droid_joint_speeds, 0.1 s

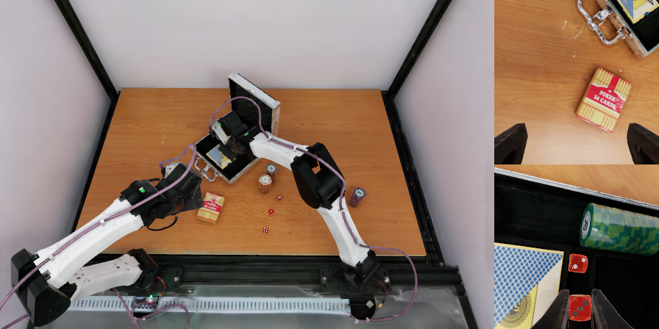R joints 42 134 105 -24 6 -15, 455 79 51, 52 32 -79, 75 -62 24, 14. L joints -43 57 49 -59 -19 -50, 197 190 154, 50 -3 -87, 15 -98 12, 72. Camera -178 1 952, 52 1 -85, 0 -100 -1

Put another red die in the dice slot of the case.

[0.01, -0.02, -0.03, 0.02, 0.02, 0.01, 1.00, 0.00, 0.00, 0.00, 0.00, 0.00, 0.00, 0.19]
